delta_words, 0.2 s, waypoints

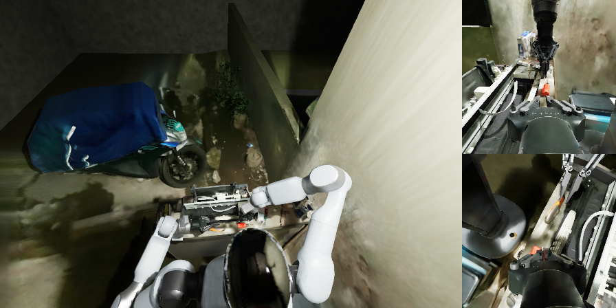R 81 1134 380, -31 95 -8, -53 -10 84, 5. L -47 1111 356, 86 45 23, 26 -1 -97, 14. Camera 1226, 2 79 62, 100 -3 0

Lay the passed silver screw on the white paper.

R left 14 down 2 near 1 tipnear 2 cw 8 close 5 L right 28 down 9 away 4 cw 2 close 1
